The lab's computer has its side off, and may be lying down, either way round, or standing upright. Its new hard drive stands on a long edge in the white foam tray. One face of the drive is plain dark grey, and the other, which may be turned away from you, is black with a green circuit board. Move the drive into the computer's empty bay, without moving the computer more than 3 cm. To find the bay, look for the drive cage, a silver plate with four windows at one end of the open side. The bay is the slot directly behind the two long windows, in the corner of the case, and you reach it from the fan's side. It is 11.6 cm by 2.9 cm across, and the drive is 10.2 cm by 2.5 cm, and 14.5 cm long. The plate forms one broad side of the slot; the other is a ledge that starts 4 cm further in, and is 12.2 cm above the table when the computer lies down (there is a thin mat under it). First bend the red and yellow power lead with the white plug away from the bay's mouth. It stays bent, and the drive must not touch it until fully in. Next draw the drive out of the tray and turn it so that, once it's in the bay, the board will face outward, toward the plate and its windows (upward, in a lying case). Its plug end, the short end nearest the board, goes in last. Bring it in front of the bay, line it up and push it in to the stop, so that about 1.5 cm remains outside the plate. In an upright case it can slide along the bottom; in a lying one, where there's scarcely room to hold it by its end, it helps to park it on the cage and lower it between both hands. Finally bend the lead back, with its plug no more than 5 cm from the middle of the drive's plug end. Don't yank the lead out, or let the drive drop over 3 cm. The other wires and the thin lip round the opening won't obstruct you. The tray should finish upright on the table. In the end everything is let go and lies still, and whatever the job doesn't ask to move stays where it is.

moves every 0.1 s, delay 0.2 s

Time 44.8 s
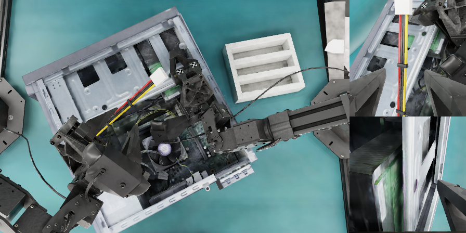C579 R501663313457532584486405529064 L481629274535549580573539444036

R494505512
R494505513
R494505514
R493505516
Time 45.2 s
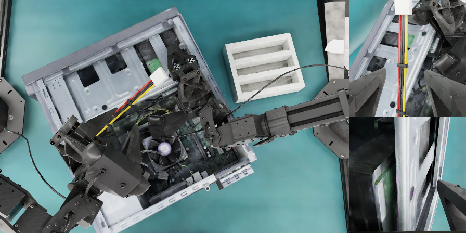C579 R500663315456532584486405529064 L481629274535549580573539444036

R493505518
R500500500500500500500
R500500500
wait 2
R503502494
R507503487
R513502474
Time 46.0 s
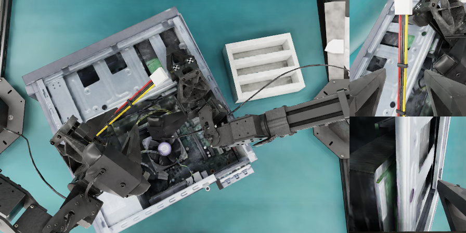C579 R499663315456532584485405529064 L481629274535549580573539444036

R516501462
R514500465
R515498466
R517495467
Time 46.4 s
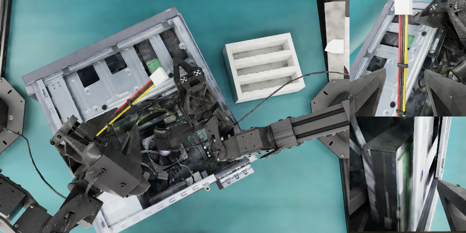C579 R504663307457532584485405528064 L481629274535549580573539444036

R514482473499500502500
R509469480499499503500
R506463489499500503500
R503473493
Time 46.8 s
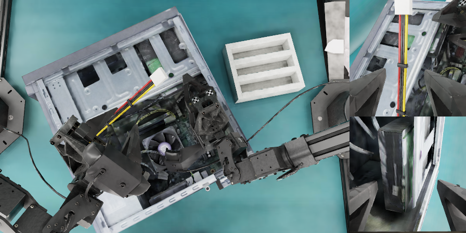C579 R508659298456531584487405528064 L481629274535549580573539444036

R502471492498500503500
R503466491498500504500
R504459492497500505500
R502471492497500504500
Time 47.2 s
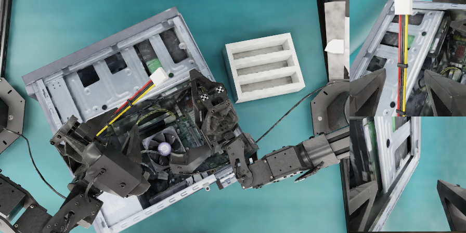C579 R511648297457530585490405528064 L481629274535549580573539444036

R509475495 L506506512498499502500
R516475496 L512513525497499503500
R522470498499500499500 L515518535496498505500
R516481497 L511515529498498504500
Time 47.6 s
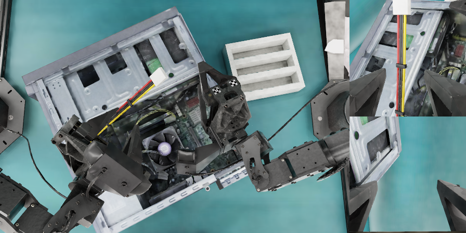C579 R514637297457529585495405530064 L482630275535551579573539443036

R522488499500499497500 L507514520
R529492501501497495500 L505513513
R535492502501497494500 L506513514
R524496500501497495500 L504510513
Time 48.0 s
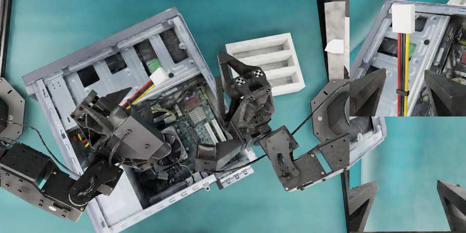C579 R522628298458530586494405530064 L486634284532554578573539443036

R524496500500497495500 L501506510500500501493
R529495501500496495500 L500503505500500501493
R535493502499495496500 L499502503
R523497500500496496500 L499501503
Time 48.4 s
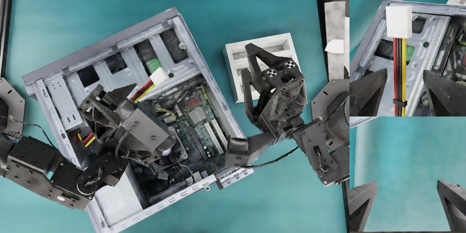C579 R533625300458531586490405529064 L487637287532554578572539443032

R509502497500497497500 L499501502500500501494
R500505495501498497500 L499502503500500501494
R497505495501497497500 L500501502500499500479
R496506494501497497500 L499501501500499500482
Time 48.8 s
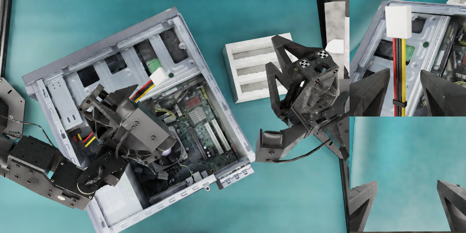C579 R542622301457532584488405530064 L487637288532554578572540443026

R495506495500498498500 L500500500500500500491
R495506494500498498500
R495505495501498498500
R497503496
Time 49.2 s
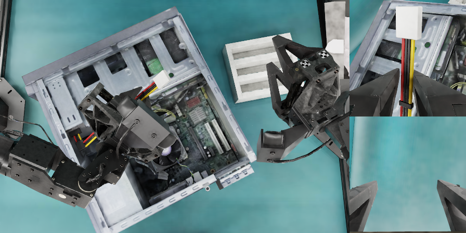C579 R542622301457532584487405530064 L487637288531554578572540443007

R498502498 L507514500496502507500
L514527501492504513500
L518536500489505517500
L518538496488505518500
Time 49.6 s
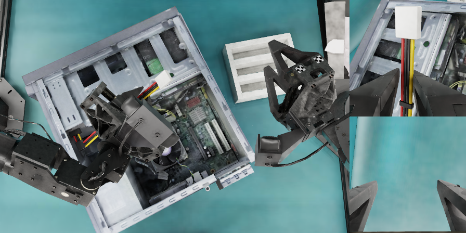C579 R541623300456533584485405529064 L488639289530557577569543441007

L516538493487505518500
L513537491487504518500
L510537490488504518500
L507535490489503517500
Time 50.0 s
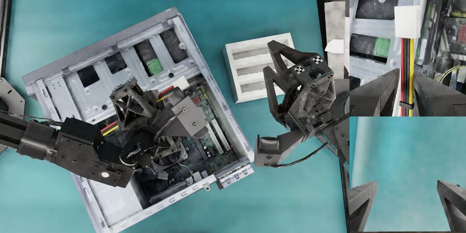C579 R541623300456533584485405529064 L494653290519572567554549432007

L504533491489501516500
L502532492490500515500
L501519493493500509500
L501507493496500503500
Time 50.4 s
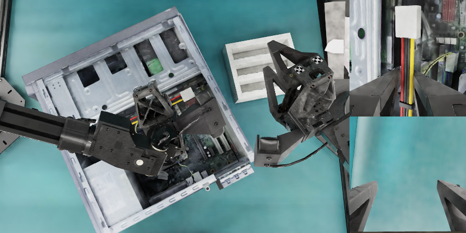C579 R541623300456532584485405529064 L496666289503582558541552424007

L502499494498500500517
L502497494498500499517
L502497495499500499511
L503496496
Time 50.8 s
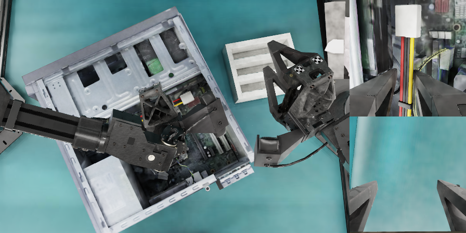C579 R541623300456532584485405529064 L495670288498584554538551423017

L502497498
L501498498
L501499498
L501486491
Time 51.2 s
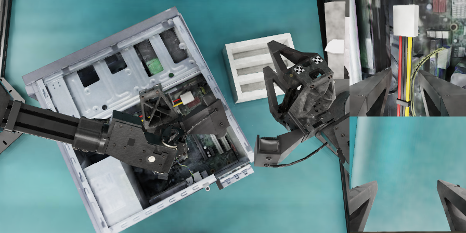C579 R541623300456532584485405529064 L496669288498584554538550422023

L500474483
L499474482
L497472482499501500513
L495470484499500499513
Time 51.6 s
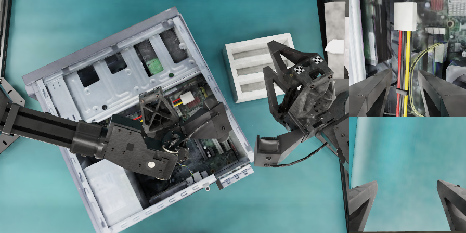C579 R541623300456532584485405529064 L496665284498584554538551423023

L496476490499500499508
L495476491500500498515
L495478491500500498514
L495477491500500498508
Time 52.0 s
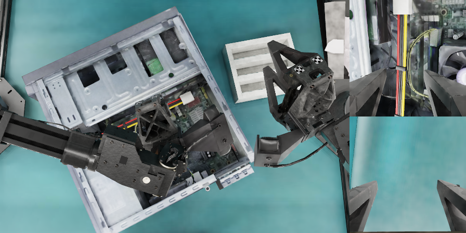C579 R541623300456532584485405529064 L495658279497584554537551422039

L496482494
L497484495499500498514
L497485496499500498514
L497484496499500498508
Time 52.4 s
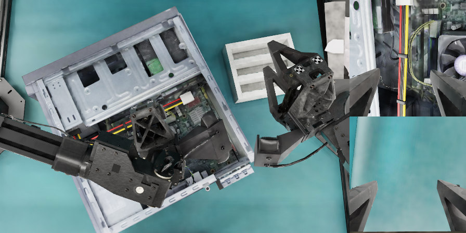C579 R541623300456532584485405529064 L493654276497584554537551422052

L497485495
L497485496
L497486496
L497486496
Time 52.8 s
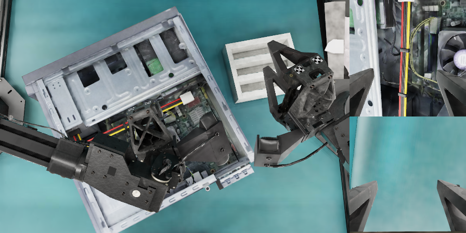C579 R541623300456532584485405529064 L493651274497584554538551422062

L498489498
L498491499
L499492500
L499493501
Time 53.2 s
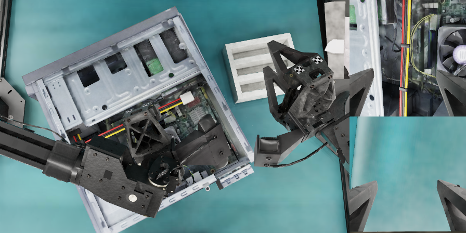C579 R541623300456532584485405529064 L492649273497584554538551422062

L500493501
L499493501
L499494501
L499496500
hold
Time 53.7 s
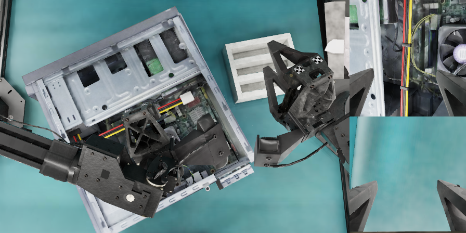C579 R541623300456532584485405529064 L492648273498585553538550422062

hold
hold
hold
hold
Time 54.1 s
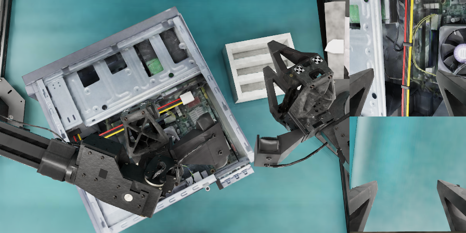C579 R541623300456532584485405529064 L492647273499585553538550422062

hold
hold
hold
hold
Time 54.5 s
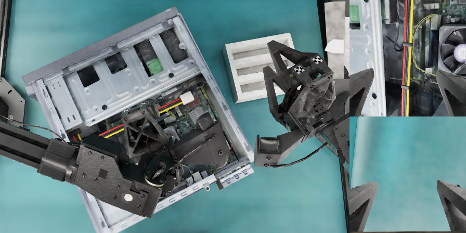C579 R541623300456532584485405529064 L492647273499585553538550422062

hold
hold
hold
hold
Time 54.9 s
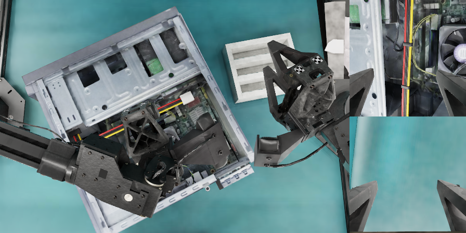C579 R541623300456532584485405529064 L492647273499585553538550422062

done
